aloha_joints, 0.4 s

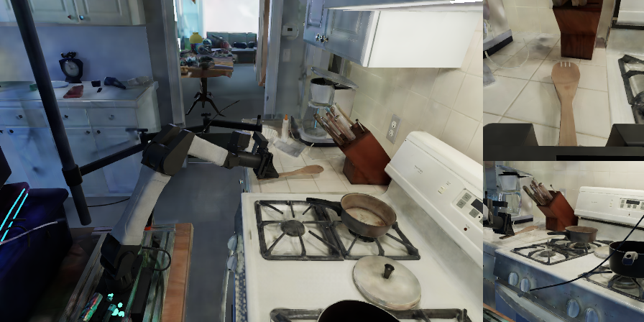R joints 48 129 93 16 34 11, 470 397 44, 93 20 -30, 22 -98 2, 20. Camera 300 -488 602, 4 87 -49, 100 -4 1
[0.845, 2.259, 1.619, 0.271, 0.597, 0.200, 0.28]

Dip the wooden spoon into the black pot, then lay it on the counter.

[0.859, 2.317, 1.612, 0.340, 0.601, 0.199, 0.00]
